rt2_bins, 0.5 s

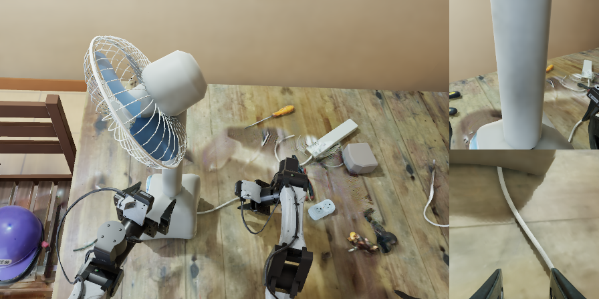R 534 -251 71, 21 62 -75, 98 -11 19, 35. L 452 18 283, 86 -51 -4, -51 -86 2, 98. Camera -4 -3 1152, 56 -16 -81, -8 -99 13

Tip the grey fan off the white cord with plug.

0 128 128 129 128 127 128 165 128 128 128 128 128 128 0
